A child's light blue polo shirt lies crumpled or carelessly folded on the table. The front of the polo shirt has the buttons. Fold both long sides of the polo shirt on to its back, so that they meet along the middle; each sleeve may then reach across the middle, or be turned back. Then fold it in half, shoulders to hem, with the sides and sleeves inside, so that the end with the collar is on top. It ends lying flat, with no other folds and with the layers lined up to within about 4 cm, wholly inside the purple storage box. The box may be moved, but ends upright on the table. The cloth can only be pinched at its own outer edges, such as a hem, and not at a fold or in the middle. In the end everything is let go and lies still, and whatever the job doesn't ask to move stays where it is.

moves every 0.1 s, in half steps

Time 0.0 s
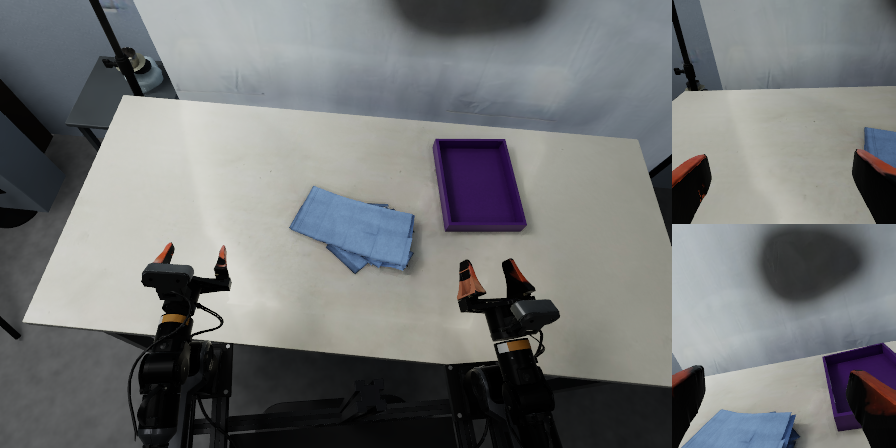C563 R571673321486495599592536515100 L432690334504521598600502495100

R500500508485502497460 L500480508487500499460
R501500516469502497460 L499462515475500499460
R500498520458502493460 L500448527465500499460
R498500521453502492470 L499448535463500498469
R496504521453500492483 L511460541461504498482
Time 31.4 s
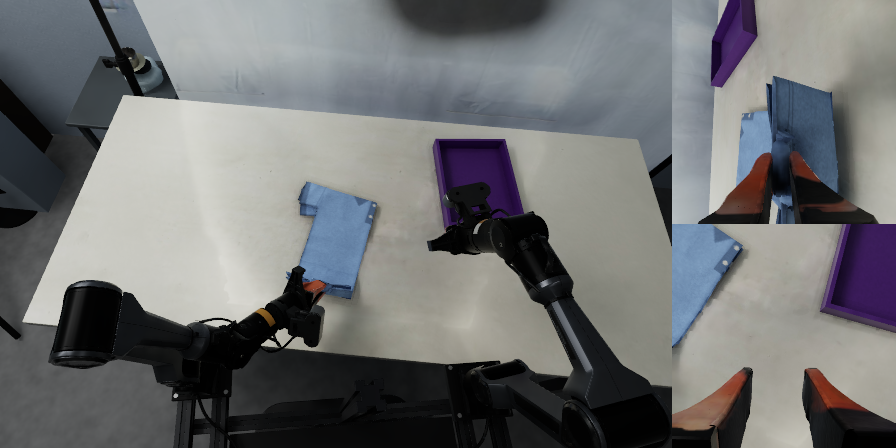C563 R562686338490591541597500523037 L495712320563550559491580441012

L488528492495496503490
L488526492495496503490
L488526492495496503490
L489524494495496505490
L489520498497498505490
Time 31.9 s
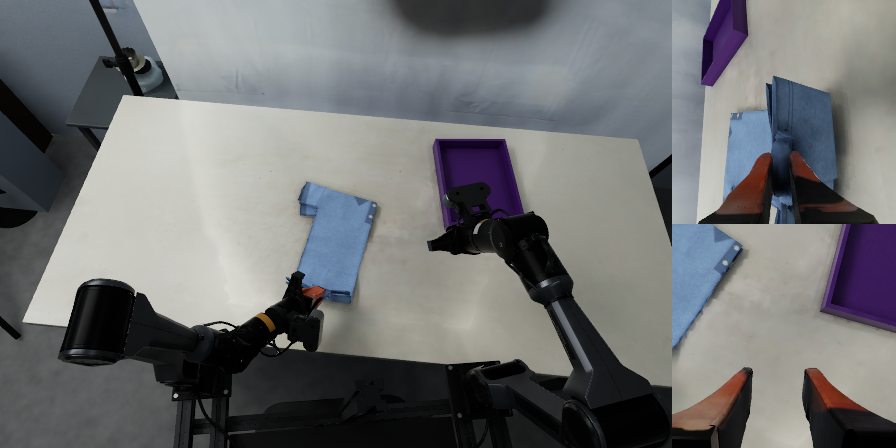C563 R562686338490591541597500523037 L495715318563552557491578439012

L490514502
L490512502
L492512502
L493510504
L495508503
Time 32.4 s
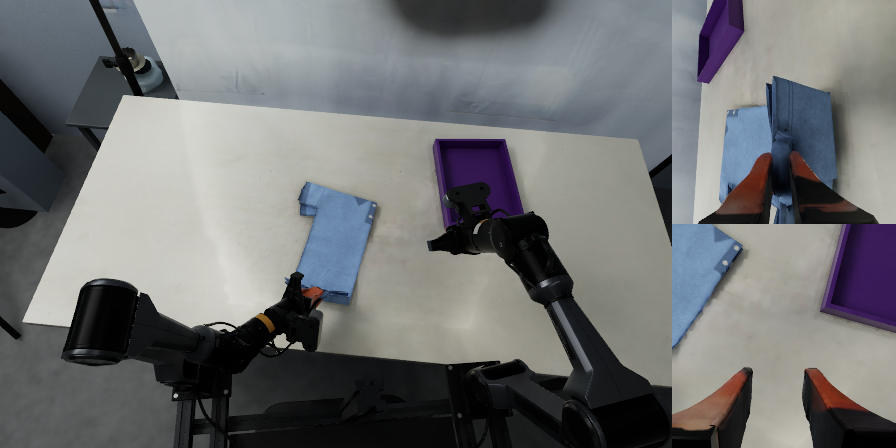C563 R562686338490591541597500523037 L494716318562553557491578438012

L497506503
L498504500
hold
hold
hold
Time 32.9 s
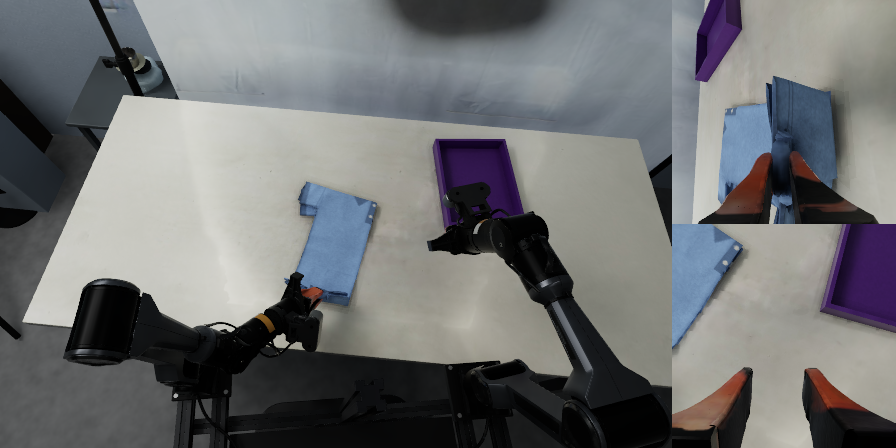C563 R562686338490591541597500523037 L494717318562554557490578438012

L507464523512500497490
L512430546521500493490
L514402563531500493490
L512392565535502492490
L508388564536502496490
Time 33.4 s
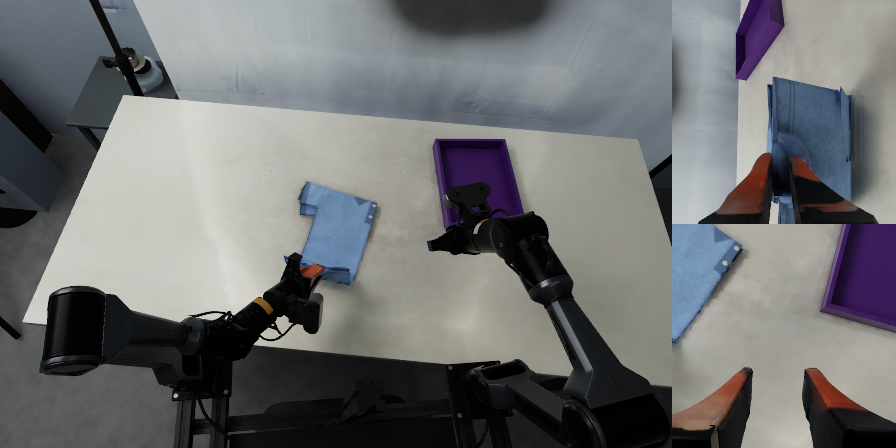C563 R562686338490591541597500523037 L494703329562541567494587451012

L506388564534500497490
L514388564525500494490
L523390567517502494490
L519392569511502495490
L511394571510502498490
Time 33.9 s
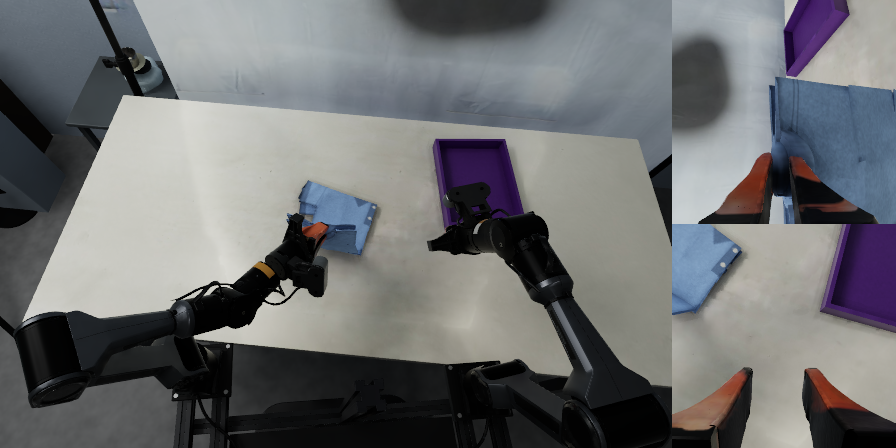C563 R562686338490591541597500523037 L496682344562530573498593464012

L497396572509500502490
L490396574509498504490
L496394575
L504394575502500500490
L508400576498498498490
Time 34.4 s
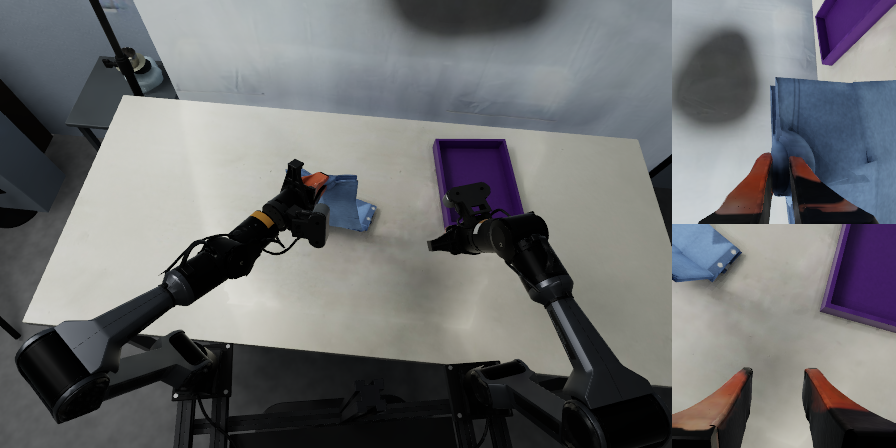C563 R562686338490591541597500523037 L496662361560527575497595468012

L505406579494496499490
L495408581494494501490
L485410583494492501490
L481410584496490501490
L480412584498490502490
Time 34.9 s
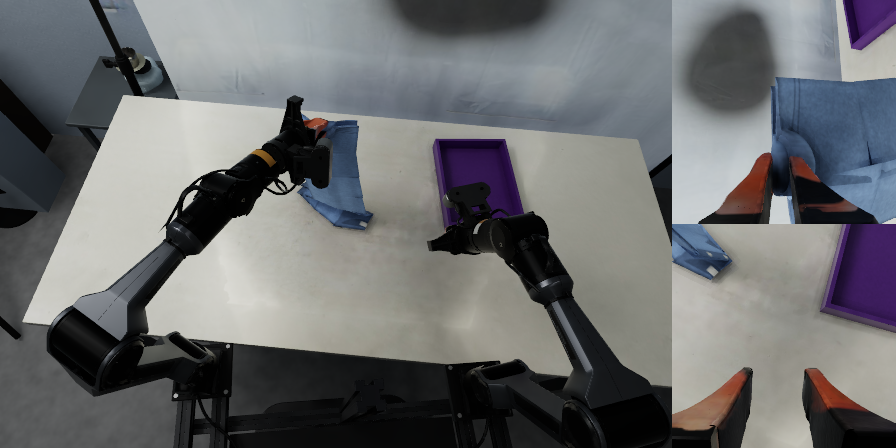C563 R562686338490591541597500523037 L495644379556531577498593465012

L486410585500492500490
L490410586504494499490
L491410588506496499490
L491408588508496500490
L492406586512498499490
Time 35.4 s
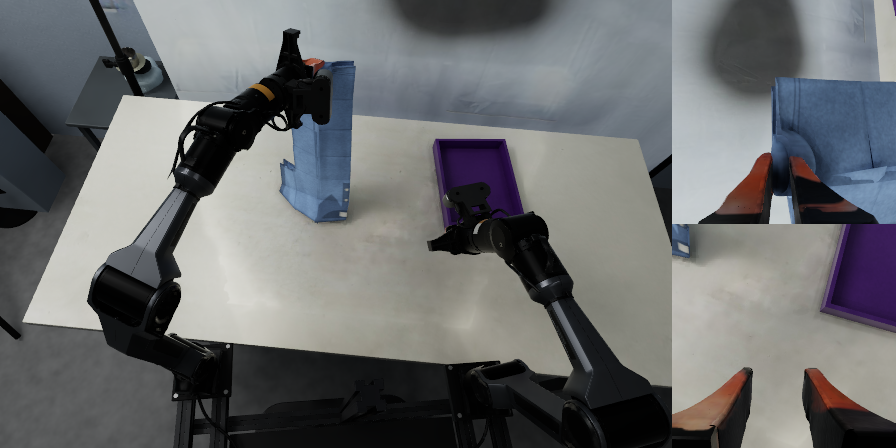C563 R562686338490591541597500523037 L493628399551529581498594467012

L494404583514498499490
L489408582518498498490
L487410581520498498490
L488436550514498499490
L493462516508500500490
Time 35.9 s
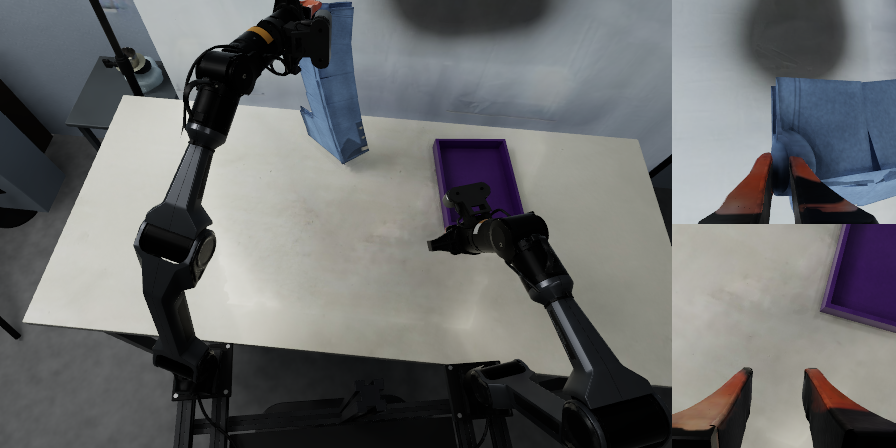C563 R562686338490591541597500523037 L492615417549521584499597476012

L497478495
L498478490
L498476490
L496476491
L496480493
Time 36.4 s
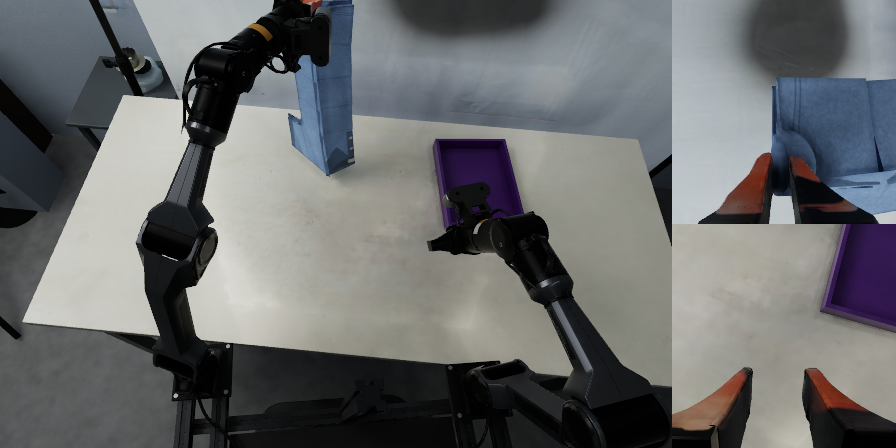C563 R562686338490591541597500523037 L492614417550521584499597477012

L497488495
L497492497
L497494497
L499494496
L499494496
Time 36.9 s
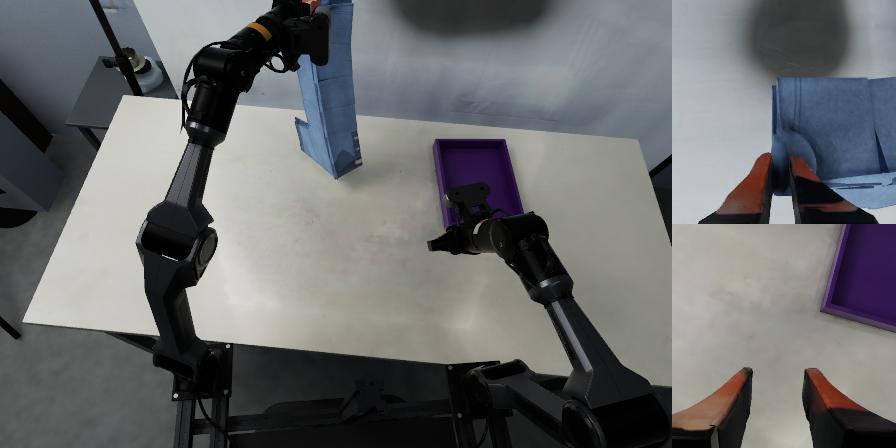C563 R562686338490591541597500523037 L492613417550520584499597477012

L499494496
L500496498
hold
hold
hold
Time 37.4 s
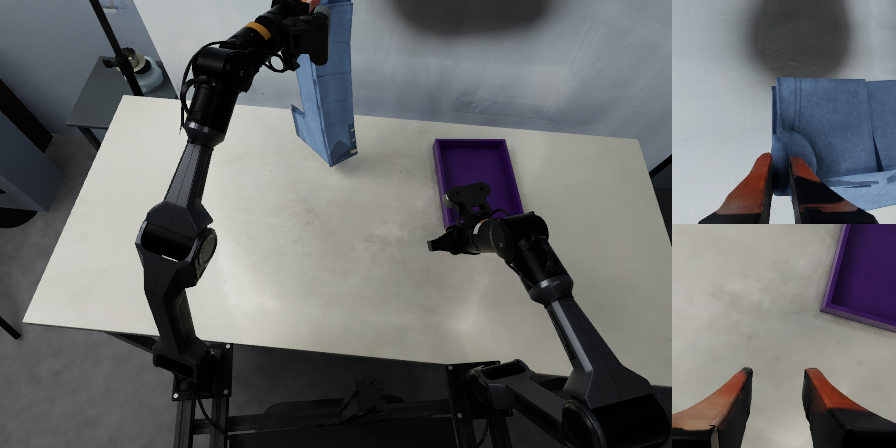C563 R562686338490591541597500523037 L491613416550520584499597478012

hold
hold
hold
hold
hold
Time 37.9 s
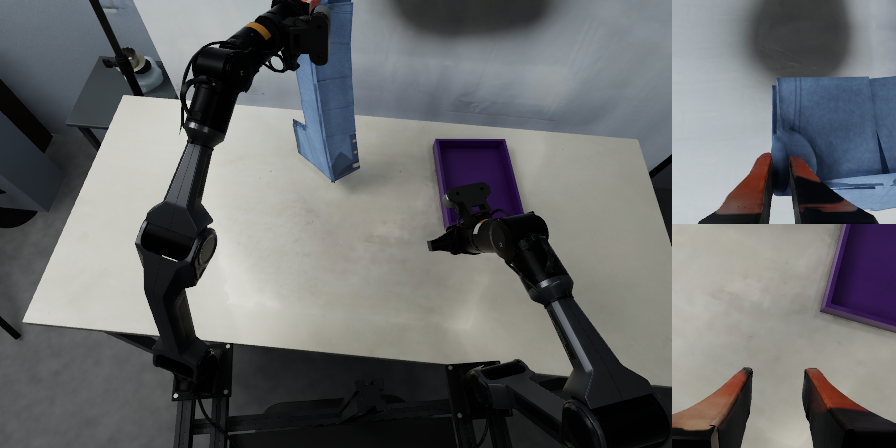C563 R562686338490591541597500523037 L492613416550520584499597478012

hold
hold
hold
hold
hold
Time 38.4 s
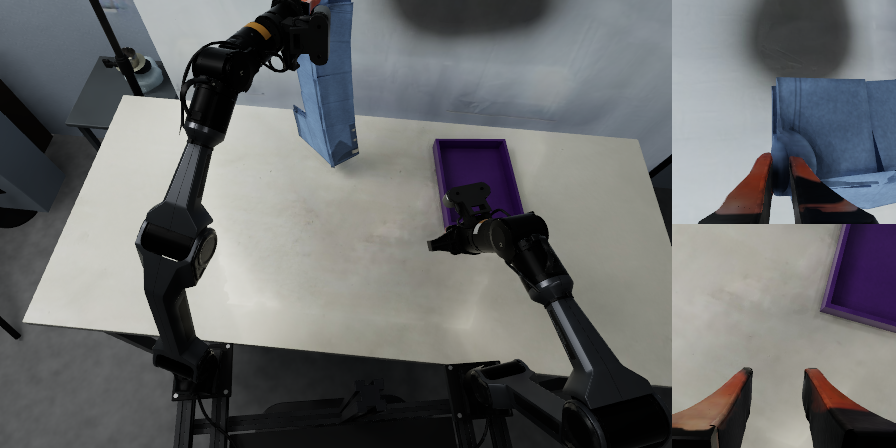C563 R562686338490591541597500523037 L492613416550520584499597478012

hold
hold
hold
hold
hold
